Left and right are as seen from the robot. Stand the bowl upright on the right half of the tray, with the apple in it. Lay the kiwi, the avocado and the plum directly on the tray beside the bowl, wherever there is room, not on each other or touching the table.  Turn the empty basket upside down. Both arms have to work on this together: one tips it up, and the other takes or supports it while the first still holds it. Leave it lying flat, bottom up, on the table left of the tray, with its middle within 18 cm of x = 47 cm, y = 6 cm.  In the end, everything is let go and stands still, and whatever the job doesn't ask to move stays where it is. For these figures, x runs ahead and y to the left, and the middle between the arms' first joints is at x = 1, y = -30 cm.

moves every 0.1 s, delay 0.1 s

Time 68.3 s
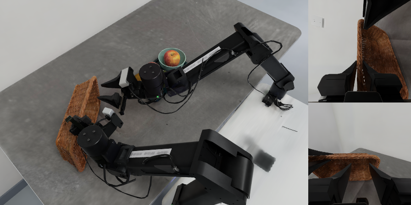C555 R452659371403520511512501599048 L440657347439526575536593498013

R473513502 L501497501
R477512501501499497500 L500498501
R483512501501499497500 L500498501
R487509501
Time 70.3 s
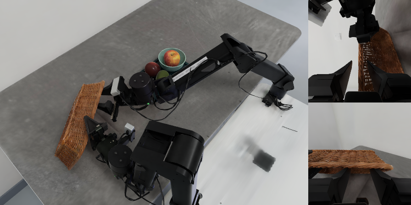C555 R448668371403521510511501599048 L446661347437492577491600503061

R500505500 L501510499498499496522
R500505500 L500510499498499496510
R500505500 L499511498498499496500
R500505500 L499511498498499496500
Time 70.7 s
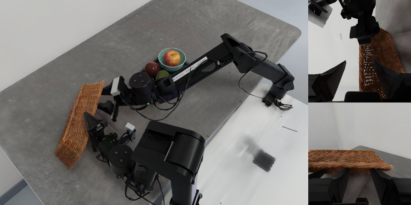C555 R448668371403520510511501599048 L447661347437492577491600503077

R500505500 L499511499498499496500
R500505500 L500511499498499496500
R500505500 L507512495496499494500
R500505500 L514513490494499493500
R500505500 L523516484491499491500
R500505500 L529520481489500488500
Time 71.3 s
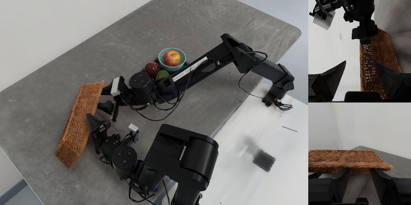C555 R448668371403520511511500599048 L452660344436496577493600500077

R504507500 L528511483487500486500
R507509499 L524503485486500484500
R512511498 L518497488485499483500
R516507498 L515494490485499482500
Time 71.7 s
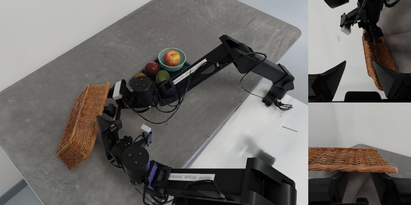C555 R452675371403523511511499599048 L461651338436513576503599486077

R519509498 L512493491487499484500
R520512498 L510495492489499486500
R520516499499500501500 L507505495493499490500
R519517499498500500500 L504511496496499494500
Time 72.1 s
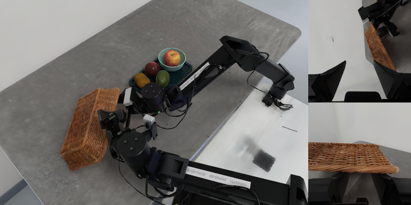C555 R459682370403524510510498599048 L464645336438525574512597478077

R517517499498501500500 L502513497497499495500
R515518498498501500500 L501510498498500496500
R512518498 L501509499498500497500
R509520499498500500500 L502508499498500497500
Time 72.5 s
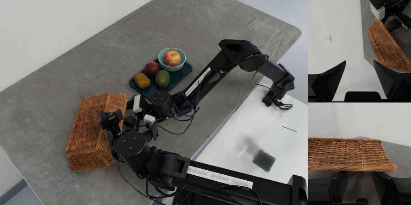C555 R466691370404526511511498599048 L464647336438527574514596477077

R506518499 L502508499498500497500
R505514499499500500500 L501508499498500497500
R504509499 L501508499498500497500
R503507499 L501508499498500497500
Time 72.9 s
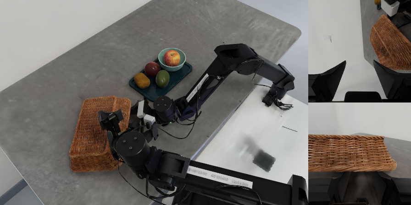C555 R469700370405528511510498599048 L464647336438527574513596476077

R506501498 L502508499498500497500
R511497498 L502508499499500497500
R516494497 L502508499499500497500
R517490498498501503500 L502508499499500497500
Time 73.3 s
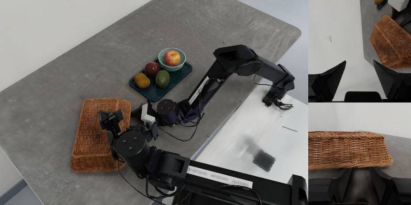C555 R473702369405529510510497599048 L464647336438527574513596476077

R518489498498501503500 L501508499499500497500
R519490498498501503500 L501508499499500497500
R516490498498501503500 L502508500498500497500
R514494499 L502508500498500496500
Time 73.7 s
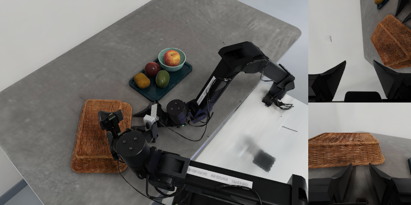C555 R481700368404527511511498599048 L464647336438526574513596476077

R508497500 L502508499498500496500
R502497501 L501508498499499497500
R500496501 L501509499499499497500
R500497501 L501508499499499497500
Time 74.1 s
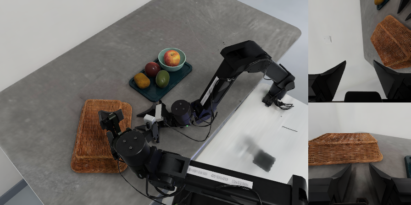C555 R483700368404527511511498599048 L464647336438527574513596476077

R500497501 L501508499498499497500
R500497501 L501508498498499496500
R500497501 L501508498499500496500
R500497501 L501508498499500497500
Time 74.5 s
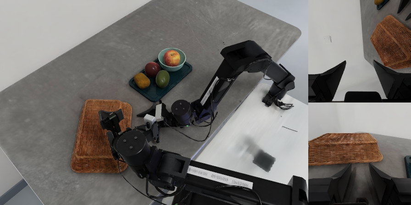C555 R483700368404527511511499599048 L464647336438527574513596476077

L502509500499500497500
L502508500498500497500
L501508499498500497500
L501508498498499497500
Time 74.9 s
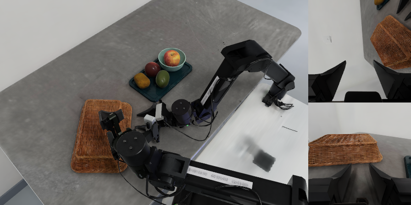C555 R483699368404527511511499599048 L464647336438527574513596476077

L501508499499499496500
L501508499499499496500
L501508498499499496500
L501508498498500497500
L501508498498500497500
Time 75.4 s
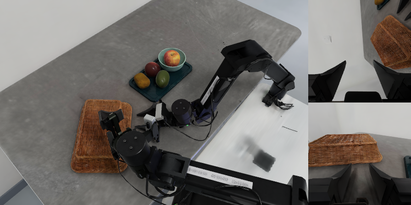C555 R483699368404526511511499599048 L464647336438527574513596476077

L502508499498500497500
L502509500499500496500
L502509500499500496500
L501508499499500497500
L501508499499500497500
L502508499498500497500
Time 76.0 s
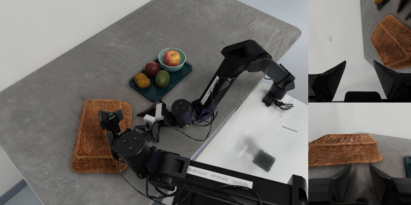C555 R483699368404527511511499599048 L464647336438526574513596476077

L502508500498500496500
L502509499498500496500
L501509499499499497500
L501509499499499497500
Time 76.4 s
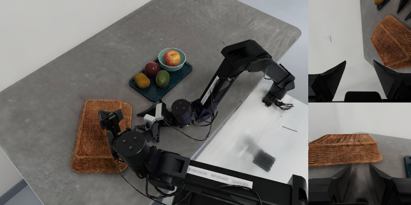C555 R483699368404527511511499599048 L464647336438527574513596476077

L501508499499499497500
L501507498499499497500
L501508498498500497500
L501508499498500496500
